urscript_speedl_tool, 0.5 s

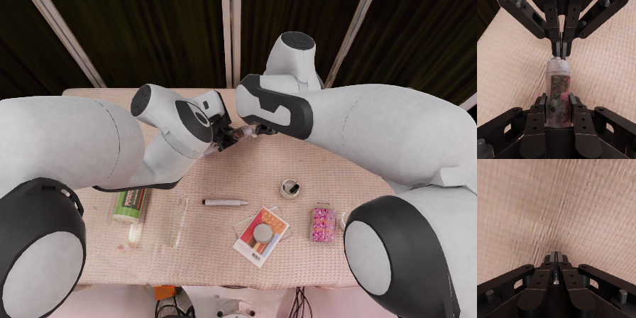R 66 776 425, -17 98 -8, 31 -2 -95, 1. L -19 770 401, 53 82 19, 33 0 -94, 24. Camera 838, 0 92 39, 100 0 0

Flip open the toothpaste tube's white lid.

speedl(in_tool([0.042, -0.003, -0.075, 0.01, 0.00, -0.01]), a=5) # right
rq_move(120) # right
speedl(in_tool([-0.025, 0.001, 0.031, 0.01, 0.05, 0.00]), a=5) # left
rq_move(254) # left
